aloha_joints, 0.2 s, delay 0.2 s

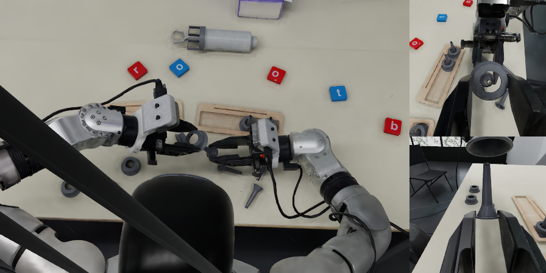R joints -51 -47 67 28 68 -31 70, 268 -26 105, -12 99 -4, 99 12 2, 21. L joints -88 79 -84 -23 -80 12 -30, 263 14 171, 14 -87 -48, -99 -17 2, 31. Camera -77 -31 955, 40 3 -91, 7 -100 0
[-1.531, 1.382, -1.463, -0.399, -1.399, 0.205, -0.520, 0.38, -0.886, -0.827, 1.171, 0.494, 1.179, -0.542, 1.216, 0.25]

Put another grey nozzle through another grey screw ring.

[-1.531, 1.382, -1.463, -0.400, -1.399, 0.205, -0.520, 0.25, -0.940, -0.902, 1.172, 0.332, 1.185, -0.452, 1.125, 0.12]
